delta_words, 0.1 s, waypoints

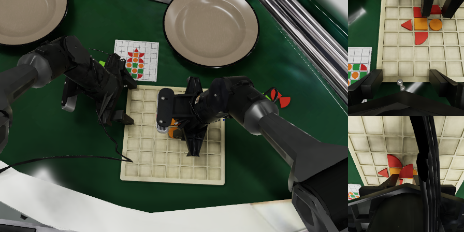R 56 827 304, -31 95 8, -3 7 -100, 24. L -55 842 360, 50 86 -2, -4 0 -100, 76. Camera 865, 5 93 36, 100 -5 0

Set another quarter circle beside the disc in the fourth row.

R left 1 down 4 tipnear 1 cw 1 tipleft 1 close 12 L left 3 down 16 near 7 tipnear 2 ccw 1 tipleft 1 open 1
